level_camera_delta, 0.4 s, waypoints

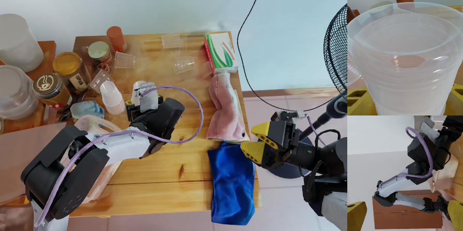R 177 572 209, -95 -2 32, -3 100 -4, 87. L -106 736 400, -37 41 83, 93 14 35, 61. Camera 795, 0 90 43, 100 0 0

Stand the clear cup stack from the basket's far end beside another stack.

R500500500500500500501 L496512507512495490496
